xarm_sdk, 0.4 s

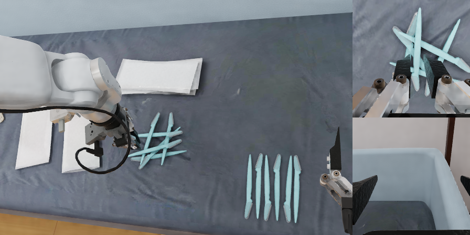R 373 -273 373, 100 3 3, 3 -100 -3, 97. L 457 207 70, 0 0 -100, 94 35 0, 17. Camera 149 -199 858, 41 34 -84, 16 -94 -30
right.set_servo_cartesian([372.8, -272.9, 373.3, -49.1, -87.5, -129.4])
right.set_gripper_position(850)
left.set_servo_cartesian([456.9, 207.2, 69.7, -179.7, -0.1, 110.4])
left.set_gripper_position(145)

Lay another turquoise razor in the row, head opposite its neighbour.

left.set_servo_cartesian([464.7, 193.6, 54.2, -179.9, 0.1, 110.2])
left.set_gripper_position(200)
